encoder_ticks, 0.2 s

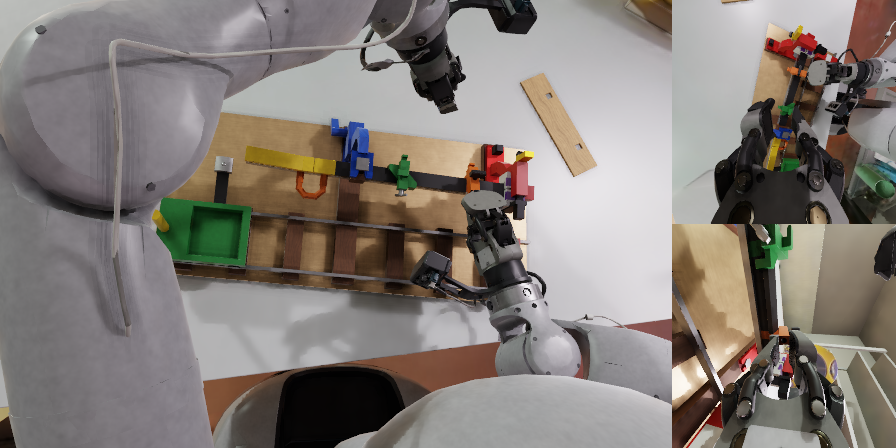R joints -58 -41 0 -109 -142 26 61, 376 -123 116, 96 21 -18, 19 -3 98, 13. L joints -21 -78 29 -65 -25 -37 -46, 467 -37 255, -12 -50 -86, -96 -18 23, 22. Camera 155 195 868, 23 -14 -96, -3 -99 14
1389,1579,2043,805,427,2339,2746,13,1810,1165,2383,1304,1760,1630,1528,22

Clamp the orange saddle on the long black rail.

1375,1557,2036,855,370,2376,2761,0,1810,1165,2383,1304,1760,1630,1528,21
